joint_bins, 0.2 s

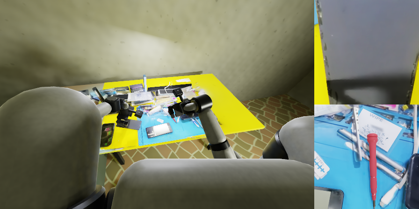R joints 6 11 -21 -134 4 84 -1, 505 -55 133, 56 24 -79, 40 -91 1, 89. L joints -25 49 -40 -97 -35 17 -73, 498 252 30, 0 -1 -100, -98 17 0, 89. Torso joints 640. Base. Camera 62 62 626, 70 0 -71, 0 -100 1

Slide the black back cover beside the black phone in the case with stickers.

128 128 128 128 128 128 128 253 128 127 128 130 128 126 128 252 128 128 128 128
